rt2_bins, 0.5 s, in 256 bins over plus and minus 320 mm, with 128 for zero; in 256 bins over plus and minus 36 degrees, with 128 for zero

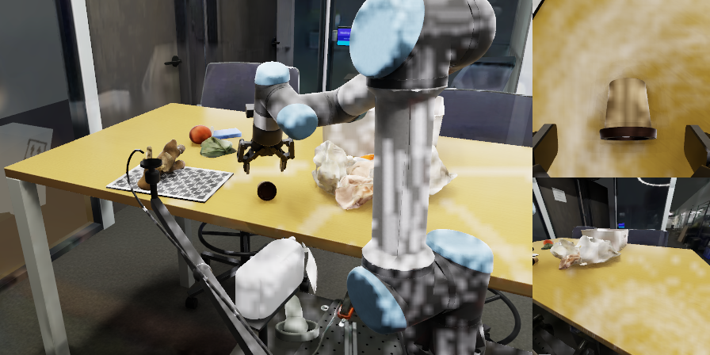R 423 371 91, 34 8 -94, 24 -97 0, 85. Camera -762 300 568, 92 5 -39, 6 -100 0

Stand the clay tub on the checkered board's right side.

0 136 128 110 130 127 130 36
